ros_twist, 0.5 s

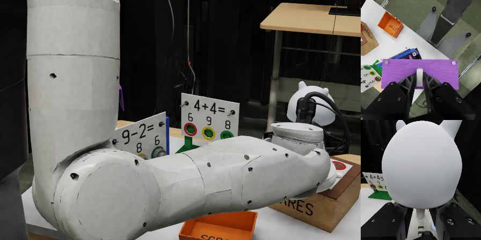R 392 -440 210, 96 -3 -29, -2 -100 4, 22. L 348 57 287, -8 -15 -99, -61 79 -7, 12. Camera -434 -465 611, 86 30 -42, 33 -94 0

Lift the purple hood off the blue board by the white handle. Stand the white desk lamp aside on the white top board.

right_twist: {linear: {x: -0.112, y: -0.057, z: -0.016}, angular: {x: 0.04, y: 0.00, z: -0.45}}
right_gripper: {position: 0.000}
left_twist: {linear: {x: -0.092, y: 0.026, z: -0.015}, angular: {x: 0.03, y: 0.08, z: -0.46}}
left_gripper: {position: 0.000}
